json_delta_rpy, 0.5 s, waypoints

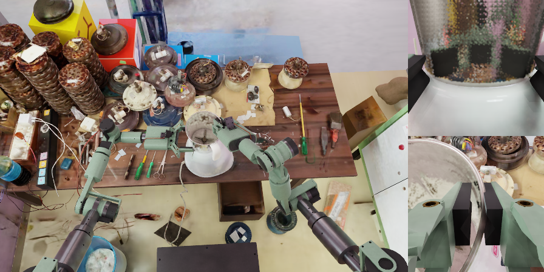R 565 -62 331, 71 31 -64, 31 -95 -11, 8. L 544 32 234, -13 -98 13, -99 14 1, 75. Camera 63 15 1348, 40 -2 -91, -5 -100 0

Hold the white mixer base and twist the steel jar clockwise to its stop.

{"right": {"position": {"x": -17.6, "y": -3.0, "z": 1.5}, "rotation": {"roll": -0.5, "pitch": -0.2, "yaw": -15.3}, "grip": 0.00}, "left": {"position": {"x": -0.1, "y": 0.1, "z": -3.8}, "rotation": {"roll": 2.0, "pitch": -0.9, "yaw": 0.3}, "grip": 0.99}}
